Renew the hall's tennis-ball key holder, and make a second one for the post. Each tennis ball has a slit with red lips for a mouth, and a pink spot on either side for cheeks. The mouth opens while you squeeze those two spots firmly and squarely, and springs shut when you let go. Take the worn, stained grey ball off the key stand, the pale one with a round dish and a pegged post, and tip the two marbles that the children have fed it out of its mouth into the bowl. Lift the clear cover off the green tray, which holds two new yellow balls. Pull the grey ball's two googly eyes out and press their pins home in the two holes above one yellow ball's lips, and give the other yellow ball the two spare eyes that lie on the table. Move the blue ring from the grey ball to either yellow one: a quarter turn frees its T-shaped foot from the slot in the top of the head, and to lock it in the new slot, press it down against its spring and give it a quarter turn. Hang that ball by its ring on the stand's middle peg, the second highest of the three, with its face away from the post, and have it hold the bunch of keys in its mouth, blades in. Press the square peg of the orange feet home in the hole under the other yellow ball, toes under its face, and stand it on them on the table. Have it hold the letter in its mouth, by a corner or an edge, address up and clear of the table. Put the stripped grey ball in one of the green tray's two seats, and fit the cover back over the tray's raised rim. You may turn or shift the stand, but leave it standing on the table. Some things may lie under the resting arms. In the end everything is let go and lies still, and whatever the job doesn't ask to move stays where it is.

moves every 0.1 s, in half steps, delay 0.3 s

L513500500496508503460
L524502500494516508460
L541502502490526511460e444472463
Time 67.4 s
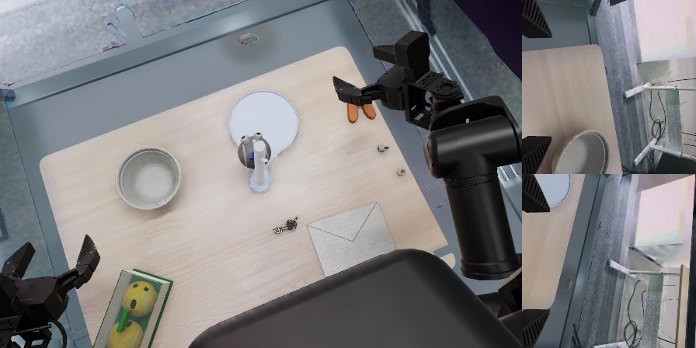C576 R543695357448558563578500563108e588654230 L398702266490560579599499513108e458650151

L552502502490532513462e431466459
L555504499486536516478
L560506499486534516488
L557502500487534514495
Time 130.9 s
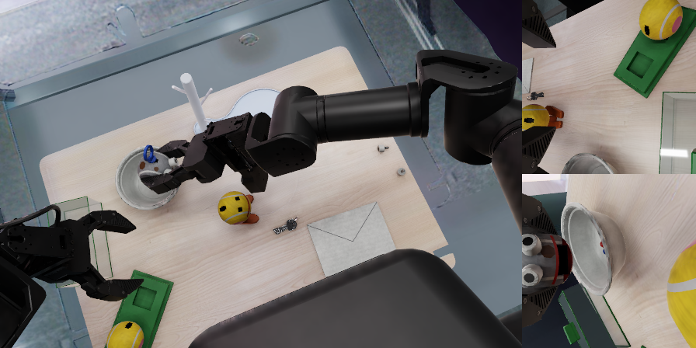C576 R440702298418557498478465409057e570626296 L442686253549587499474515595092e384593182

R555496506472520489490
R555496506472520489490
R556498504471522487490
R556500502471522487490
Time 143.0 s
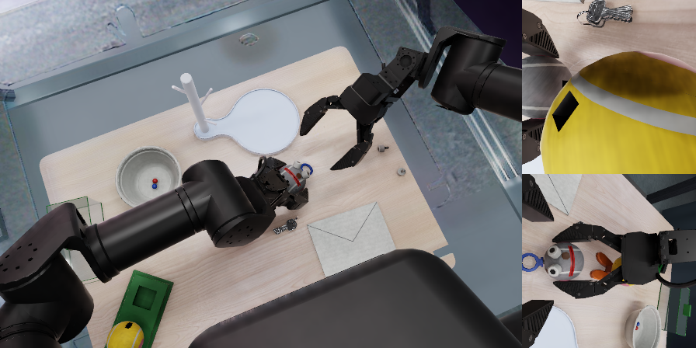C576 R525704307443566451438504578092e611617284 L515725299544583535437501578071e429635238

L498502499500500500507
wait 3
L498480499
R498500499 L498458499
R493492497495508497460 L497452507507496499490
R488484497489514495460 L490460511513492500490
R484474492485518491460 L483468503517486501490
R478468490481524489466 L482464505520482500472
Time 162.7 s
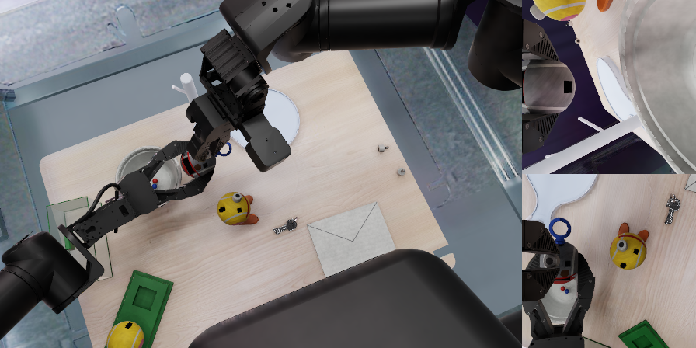C576 R471681301475596491423475442018e566597309 L468697304577530556456462582056e396624204

R528512463522472504490
R527514460522472504490
R527514462521472503490
R525514461521472503490
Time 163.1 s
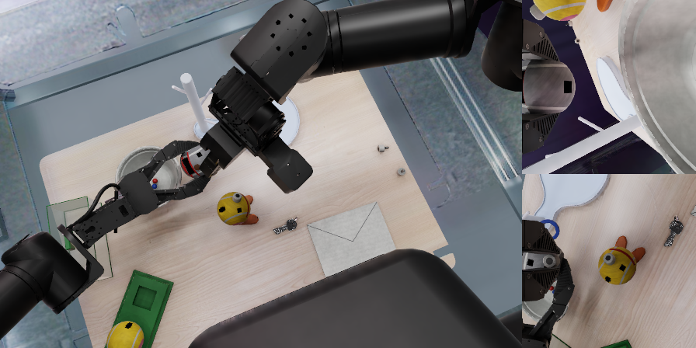C576 R476684295474597501436484425018e570598308 L468697304577531556456462581056e396624204

R527516462522472501490e514522493
R527518457522472501490e512526492
R521516459519474502490
R513508471510482502490
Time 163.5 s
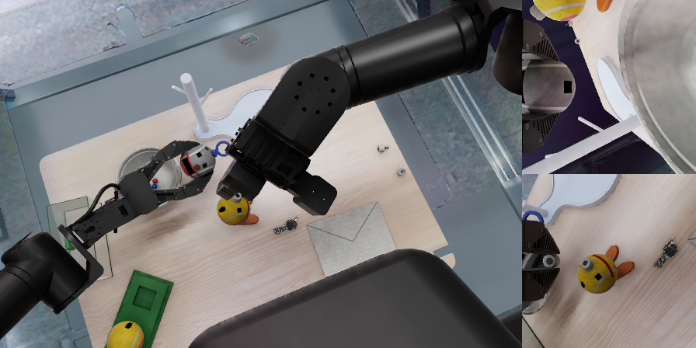C576 R482688288471595512453497412018e574600308 L468697304577531556456462582056e396624204

R511506481508486502490
R509506485511486501490
R509506480511488501490
R505504485508490502490
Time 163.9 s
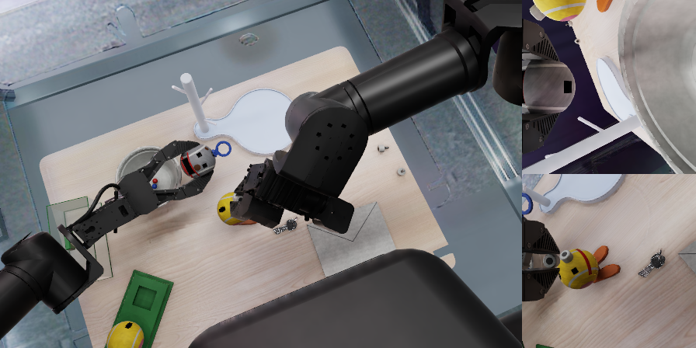C576 R486691281468593517468507406018e575603307 L468697304577531556456462582056e396624204

R502502490504494502490
R502500492504494502490
R502500492505492503490
R502502490506492501490
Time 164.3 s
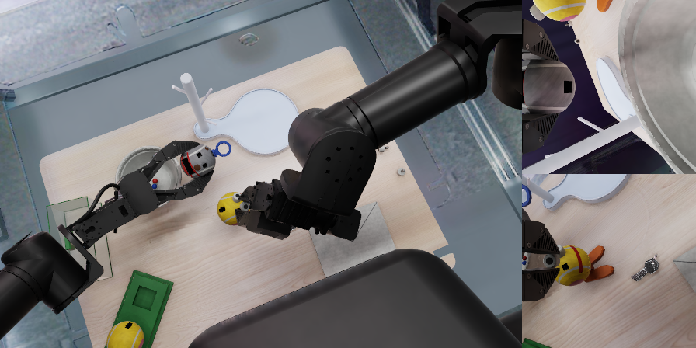C576 R489693278467592521475513404018e575605306 L468697304577531556456462582056e396624204

R505502489506492501490
R501500494504494502490
hold
R495496502
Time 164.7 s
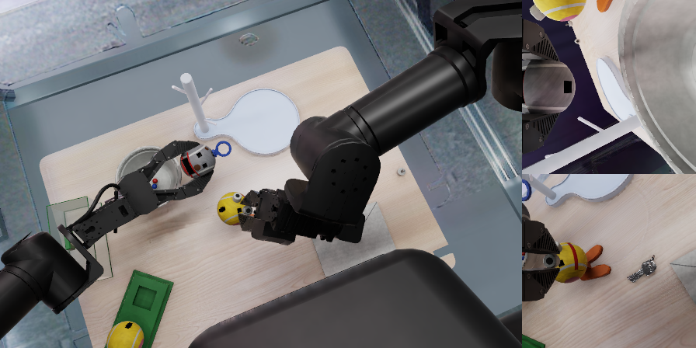C576 R490694276466591522480516403018e575605306 L468697304577531556456462582056e396624204

R496496503
R496496503
R496494503
R496494503
R496496503
R496496503
R496496503
R496496503
R496496503
R496496505
R496496503
R496496503
R496496503
R496496503
R496496503
R496496503
R498498504
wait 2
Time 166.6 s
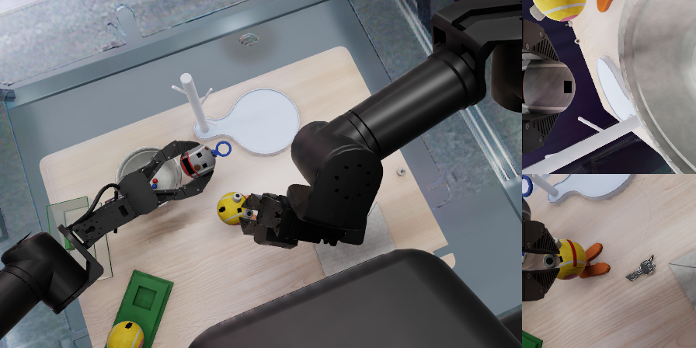C576 R490694275465591522482517403018e575606306 L468697304577531556456462582056e396624204

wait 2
R493504501502502501490
R490508502501504503490
R492510498
R495512497
R495514497
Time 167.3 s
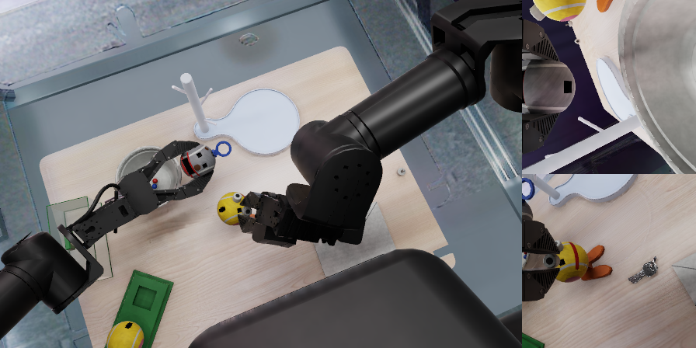C576 R489694276464590524481518403018e575606306 L468697304577531556456462582056e396624204

R495512497
R497514496
R496514498
R499514497
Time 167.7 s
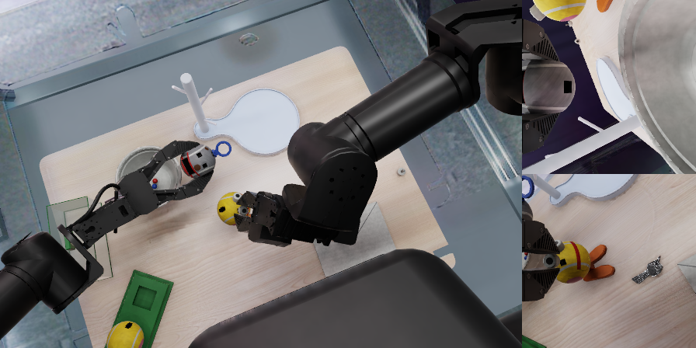C576 R488696277464590524480517404018e574607305 L468697304577531556456462582056e396624204

R498514499
R498516499
R499514497
R500500500
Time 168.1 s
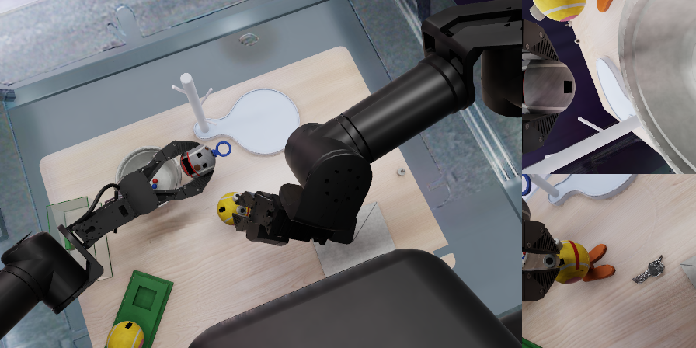C576 R487698277464590524480517404018e573608305 L468697304577531556456462582056e396624204

R500500500500500500490
hold
hold
hold
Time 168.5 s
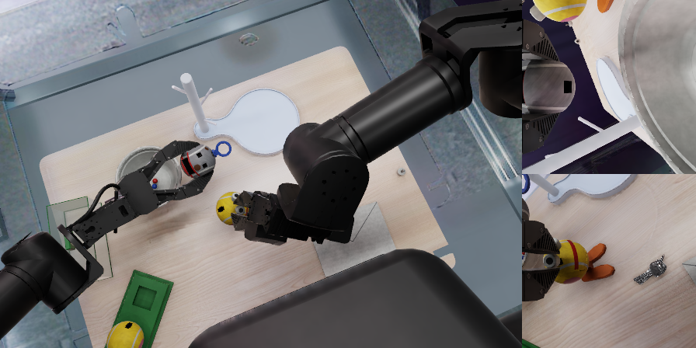C576 R486699278464590524480517404018e572608305 L468697304577531556456462582056e396624204

hold
R507490494
R511476490
R510478489
R506484492500502500490
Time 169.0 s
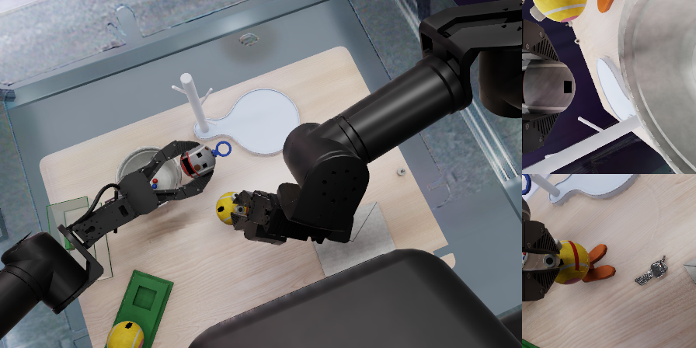C576 R486698277463590524480518404018e573608305 L468697304577531556456462582056e396624204

R502498496
R495508502
R494514504
R496512500
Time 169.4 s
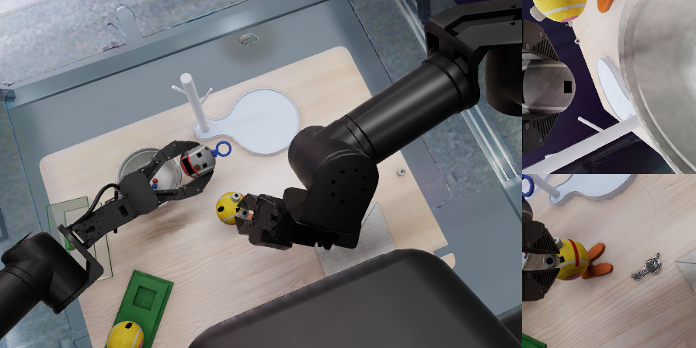C576 R488695275464590524479517404018e574607305 L468697304577531556456462582056e396624204

R498508499
hold
hold
hold
